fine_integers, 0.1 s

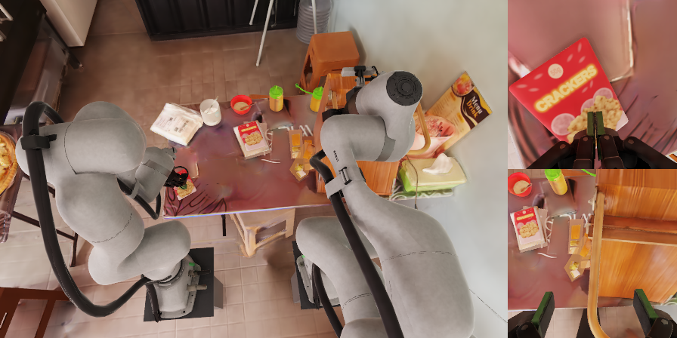R 344 -325 410, 49 1 -87, 1 -100 0, 85. L 344 258 16, 3 -33 -94, -1 -94 33, 0. Camera -182 -32 1103, 47 -1 -88, -7 -100 -2
34438,-32459,41050,-30335,-141,-7946,8549,34443,25818,1621,28071,-22,413,0

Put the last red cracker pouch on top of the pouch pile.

34436,-32458,41050,-30336,-140,-7945,8557,33345,29738,-344,27969,-1,-4,0
